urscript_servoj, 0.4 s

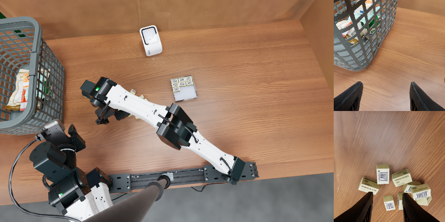R joints 57 148 142 -85 9 -57, 294 154 75, 15 -6 -99, 90 43 11, 32. L joints 32 17 25 -39 7 4, 190 336 194, 80 33 -50, 38 -93 0, 51. Camera 20 -10 824, 32 -2 -95, -9 -100 -1
servoj([1.0023, 2.5876, 2.4856, -1.4831, 0.1495, -1.0002]) # right
rq_move(175) # right
servoj([0.5528, 0.2971, 0.4426, -0.6870, 0.1199, 0.0715]) # left
rq_move(128) # left

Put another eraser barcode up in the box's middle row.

servoj([0.9842, 2.7459, 2.6494, -1.5760, 0.1042, -1.0077]) # right
rq_move(172) # right
rq_move(126) # left
